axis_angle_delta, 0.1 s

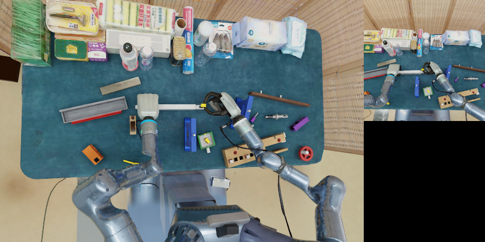R 446 -10 129, -4 97 -24, 100 3 -2, 13, tips -15 99 109, -35 112 138, -40 78 98, -55 78 85, -68 79 71. L 446 184 36, -1 -27 -96, 100 -1 0, 20, tips -7 99 113, 12 116 145, 17 79 86, 33 80 75, 51 81 70. Camera 352 246 948, 4 -20 -98, -1 -98 20

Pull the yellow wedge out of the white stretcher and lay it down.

right position: 0.0 0.0 0.0; rotation: -0.96 -0.28 0.08 0.1; gripper: 0.0; thumb: 0.0 0.0 0.0
left position: -0.2 0.0 -0.1; rotation: -0.13 0.91 -0.39 0.6; gripper: 0.0; thumb: 0.0 0.0 0.0; index: 0.0 0.0 0.0
